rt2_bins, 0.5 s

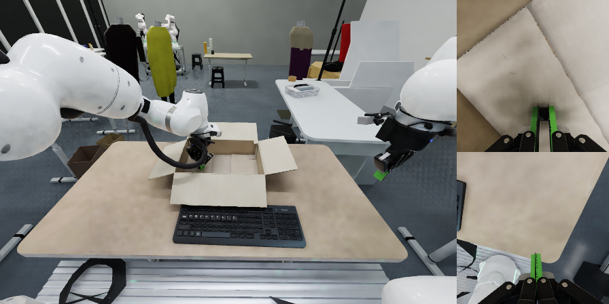R 314 -474 214, 0 0 -100, 34 -94 0, 0. L 549 98 27, 0 0 -100, -50 -87 0, 14. Camera -53 -23 574, 79 -1 -61, 0 -100 2

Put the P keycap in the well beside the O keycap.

0 128 128 128 128 128 128 254 113 119 182 128 127 110 255
